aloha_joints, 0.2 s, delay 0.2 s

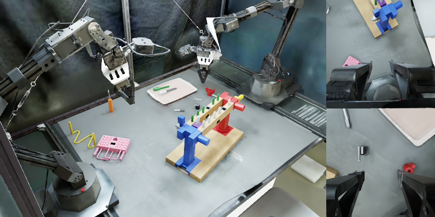R joints -31 -9 30 1 63 19, 148 -201 130, 3 7 -100, 66 -75 -3, 46. L joints 1 -40 18 -9 92 17, -23 274 322, -14 -34 -93, -95 32 3, 29. Camera -573 586 755, 63 -49 -60, -62 -79 0
[0.021, -0.698, 0.318, -0.151, 1.603, 0.294, 0.46, -0.535, -0.161, 0.524, 0.015, 1.108, 0.325, 0.74]

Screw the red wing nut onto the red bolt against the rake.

[-0.066, -0.820, 0.407, -0.037, 1.539, 0.076, 0.46, -0.669, -0.174, 0.676, -0.007, 1.015, 0.409, 0.74]
